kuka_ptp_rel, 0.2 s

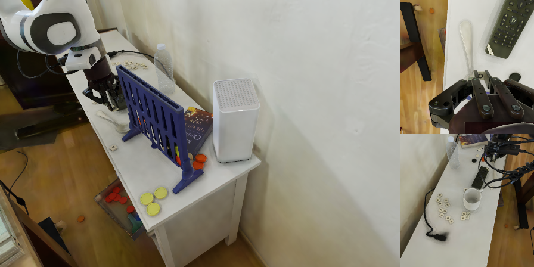R joints 31 33 -16 -143 5 175 106, 437 79 63, 3 -11 -99, 100 -4 4, 18. Camera 184 -597 556, 50 52 -69, 70 -71 -3

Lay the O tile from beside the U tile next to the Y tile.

PTP_REL {A1 -1.13, A2 0.50, A3 -0.32, A4 -4.68, A5 -1.08, A6 7.83, A7 -1.12}
GRIP(0.0)
